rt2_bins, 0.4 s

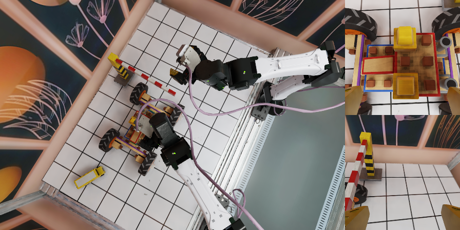R 422 -170 294, 88 -20 -42, -13 -97 19, 75. L 427 96 179, 65 -3 -76, -7 -100 -1, 82. Camera 302 123 924, 8 -16 -98, -89 -46 0

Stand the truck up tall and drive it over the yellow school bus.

0 93 52 122 142 165 115 49 132 125 113 131 134 126 25
